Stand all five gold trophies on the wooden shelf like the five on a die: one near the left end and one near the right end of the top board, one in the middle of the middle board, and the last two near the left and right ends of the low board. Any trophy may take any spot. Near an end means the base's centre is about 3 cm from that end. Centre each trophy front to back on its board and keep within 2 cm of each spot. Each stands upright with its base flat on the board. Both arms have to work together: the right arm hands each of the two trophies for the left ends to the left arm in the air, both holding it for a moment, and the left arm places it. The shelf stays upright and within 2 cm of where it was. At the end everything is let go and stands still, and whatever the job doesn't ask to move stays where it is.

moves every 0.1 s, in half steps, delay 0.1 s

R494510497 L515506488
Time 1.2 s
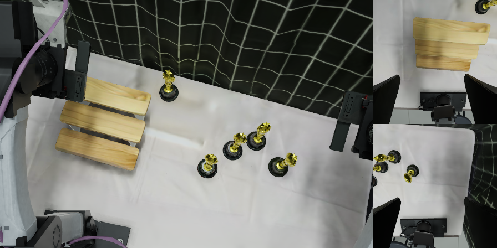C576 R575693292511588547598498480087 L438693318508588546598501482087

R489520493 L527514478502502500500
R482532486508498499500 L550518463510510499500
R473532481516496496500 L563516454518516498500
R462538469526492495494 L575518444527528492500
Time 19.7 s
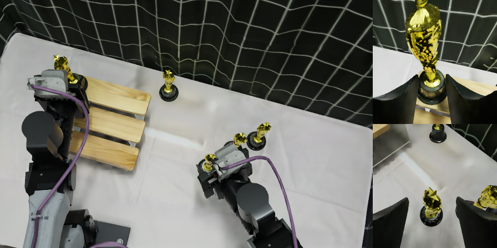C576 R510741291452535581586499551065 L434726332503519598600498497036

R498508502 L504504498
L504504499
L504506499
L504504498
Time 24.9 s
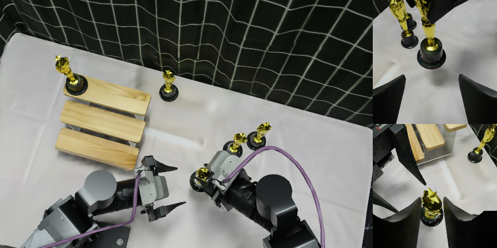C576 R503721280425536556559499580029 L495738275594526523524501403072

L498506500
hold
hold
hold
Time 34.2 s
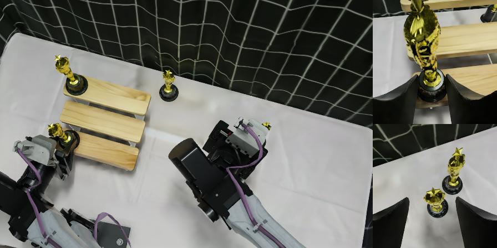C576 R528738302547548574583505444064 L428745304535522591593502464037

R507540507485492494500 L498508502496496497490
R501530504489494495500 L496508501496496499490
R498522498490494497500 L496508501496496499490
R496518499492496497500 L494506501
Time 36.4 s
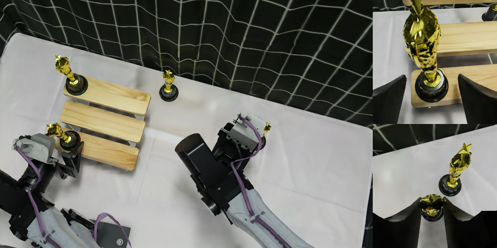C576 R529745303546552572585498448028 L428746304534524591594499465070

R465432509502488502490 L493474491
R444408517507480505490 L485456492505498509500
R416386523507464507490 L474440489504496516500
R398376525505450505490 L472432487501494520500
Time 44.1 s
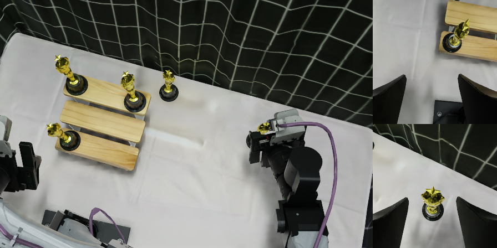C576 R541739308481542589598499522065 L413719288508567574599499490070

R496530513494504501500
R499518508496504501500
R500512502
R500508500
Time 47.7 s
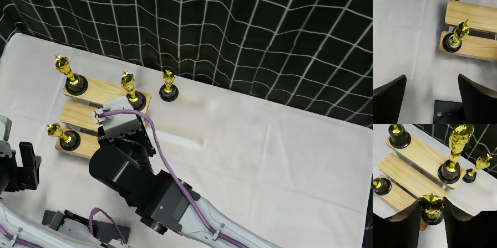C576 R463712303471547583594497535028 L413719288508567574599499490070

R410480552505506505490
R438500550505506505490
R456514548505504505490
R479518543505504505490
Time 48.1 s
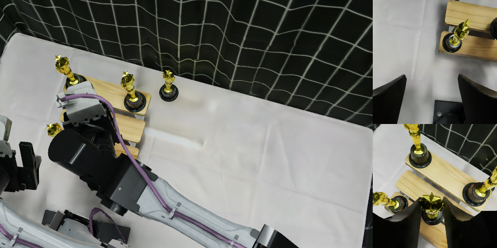C576 R449715310472546584594497533028 L413719288508567574599499490070

R493512539505502505490
R504504534504502503490
R510510529
R508516517
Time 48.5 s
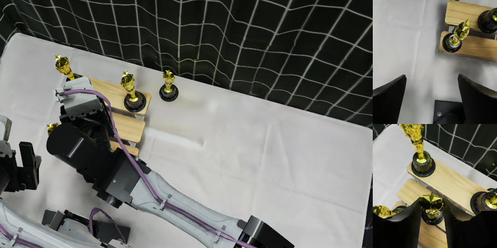C576 R446717314471543586595500532028 L413719288508567574599499490070

R506514513
R504510512
R504508512
R506508511
R506508511
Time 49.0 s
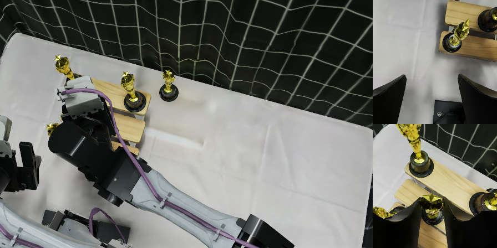C576 R447718315472544585595500532028 L413719288508567574599499490070

R503506508
R502506504
hold
hold
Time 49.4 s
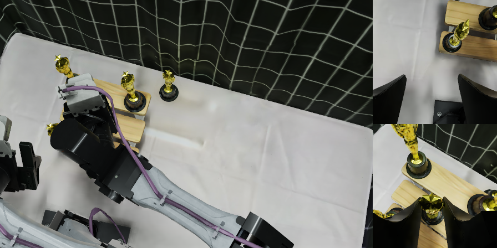C576 R447719316472544585595499532028 L413719288508567574599499490070

hold
hold
R500500500498500500539
R500500500498500500539
R500500500500500500532
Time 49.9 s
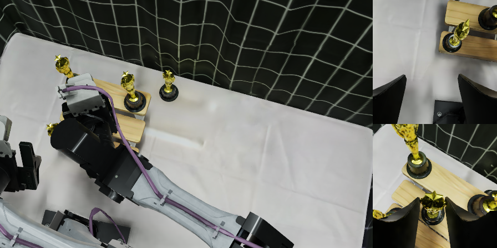C576 R447719316472544585595499532034 L413719288508567574599499490070

hold
hold
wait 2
R508490483
R516480466
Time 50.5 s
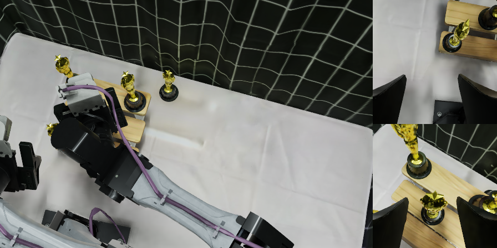C576 R447719316471544585595499532066 L413719288508567574599499490070

R538468449500492500500
R556442438503484506500
R576428452506470511500
R587436473507458511500
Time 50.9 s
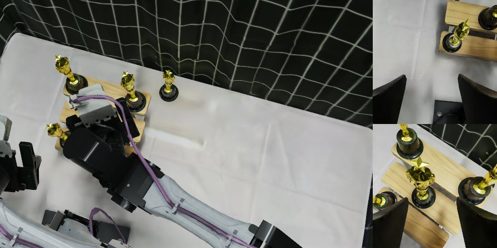C576 R455721309470548582593496536066 L413719288508567574599499490070

R598464505505450505500
R598488524504446499500
R585502535504440499500
R575504537504436501500
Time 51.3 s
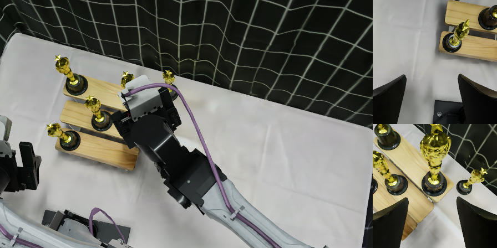C576 R475718314456546577586499550066 L413719288508567574599499490070

R566504542506432503500
R558504545507432505500
R542516547509434505500
R531522548509436505500
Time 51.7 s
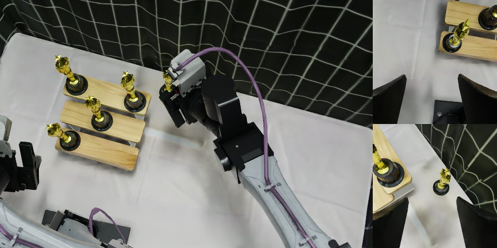C576 R492724325440548564573501568066 L413719288508567574599499490070

R501508540511446507500
R482496533515458508500
R474482516515470506500
R477470509513480506500
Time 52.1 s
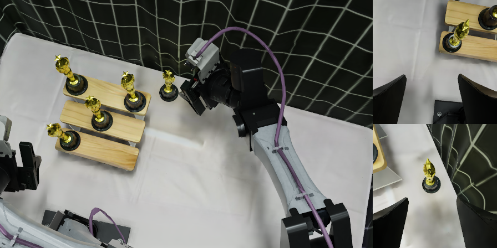C576 R497733332428549550558503581066 L413719288508567574599499490070

R481458509513486506500
R485458510513490506500
R487464510511494505500
R489466509511494505500
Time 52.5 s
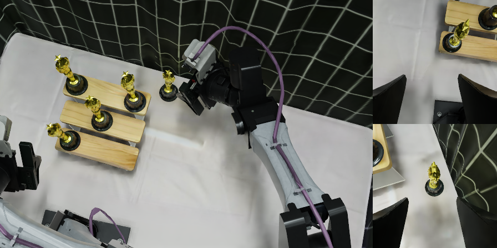C576 R495733332425547547554503584066 L413719288508567574599499490070

R491470509508496503500
R495480505506496503500
R496490501
hold
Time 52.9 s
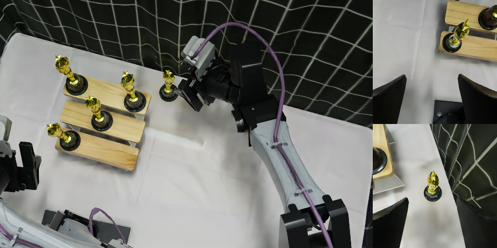C576 R494729333423544547552500585066 L413719288508567574599499490070

hold
hold
R491514505
R481526511
R472554518
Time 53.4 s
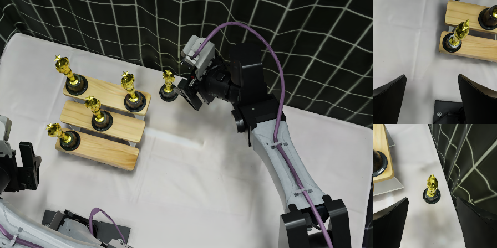C576 R494728334423542548552498586066 L413719288508567574599499490070

R460578517492502497500
R458584518489504495500
R464580517490506497500
R474560517492508497500
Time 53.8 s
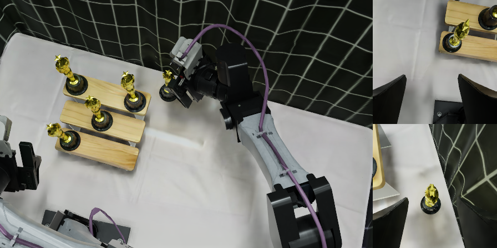C576 R487737337421541546550497587066 L413719288508567574599499490070

R482548514494508497500
R489528509494508499500
R493516507496506499500
R497508506496506499500
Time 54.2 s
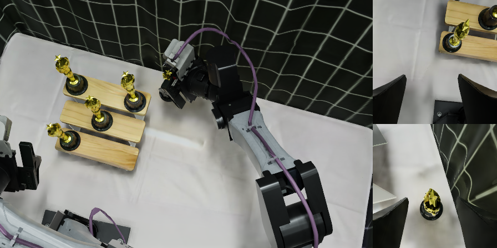C576 R485743339422543546550499586066 L413719288508567574599499490070

R497508506498506498500
R497512504496506499500
R498514502496506499500
R498512502496504499500
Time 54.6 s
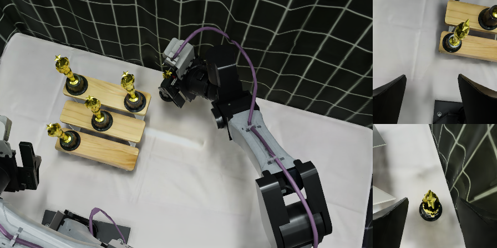C576 R484743339423543547551499586066 L413719288508567574599499490070

R500506502
hold
hold
hold
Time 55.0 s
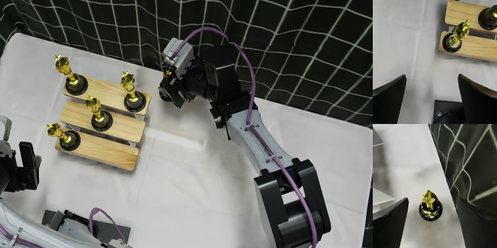C576 R484744340424544547552500585066 L413719288508567574599499490070

hold
hold
R500502498500500500460
R498502498500500500460
R500502498500500500460
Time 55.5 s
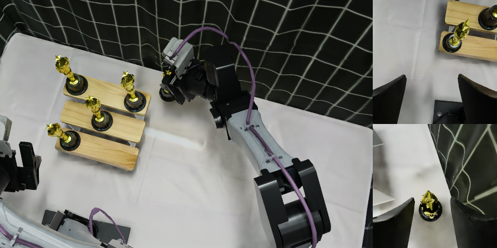C576 R484744340424544547553500585039 L413719288508567574599499490070

R500502498500500500471
R500502498500500500471
R500502498500500500471
R503484492
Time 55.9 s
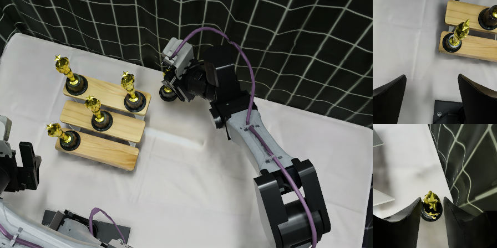C576 R484744340424544547553500585030 L413719288508567574599499490070

R506466483
R513440464
R521414445
R526388420506500503490
R529382397506498503490
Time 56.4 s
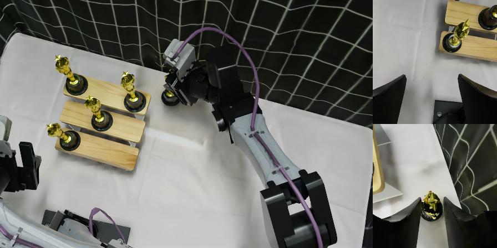C576 R486738334424546546553501585030 L413719288508567574599499490070

R514392377
R495402368504500501490
R466418365
R451432371
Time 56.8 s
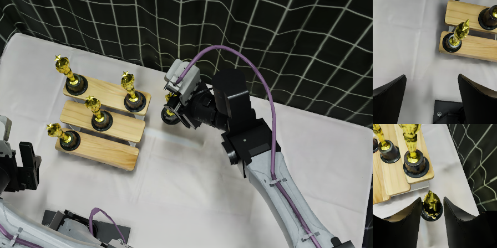C576 R486719315422543546550499586030 L413719288508567574599499490070

R437458387498510498490
R431478402496514499490
R430510428496518497490
R433530452496520497490
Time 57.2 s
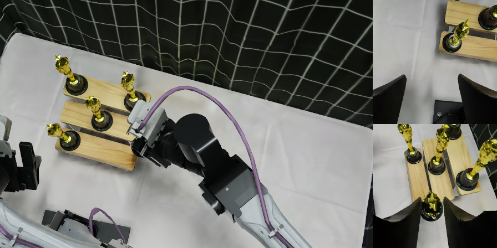C576 R470710294420542543546498589030 L413719288508567574599499490070

R445552483498522498490
R456576502495520495490
R484592516495518493490
R499588522495512493490
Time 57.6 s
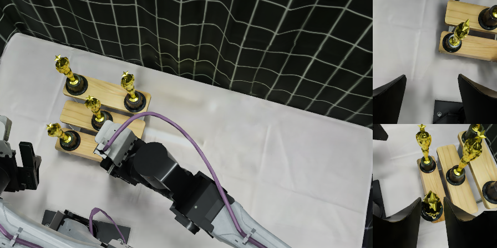C576 R457715290422541547551498586030 L413719288508567574599499490070

R513572523497510494490
R517560522498506496490
R520546518498504496490
R522538517
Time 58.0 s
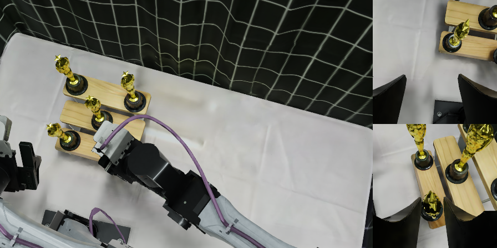C576 R456725292424542549553498585030 L413719288508567574599499490070

R517528510
R515520504
R514518500
R514516500
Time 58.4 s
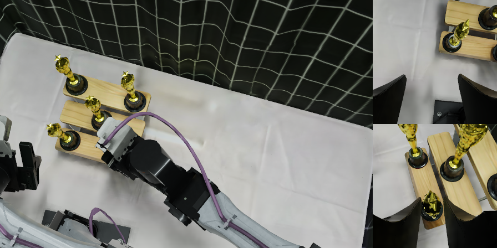C576 R457727294425543550555498584030 L413719288508567574599499490070

R514516500
R514516500
R510512501
R506504499
hold
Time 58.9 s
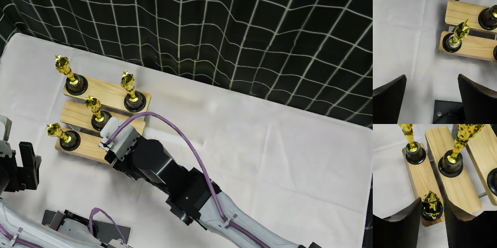C576 R458729294426544550555499583030 L413719288508567574599499490070

hold
hold
R502500500502500500537
R502498500502502500537
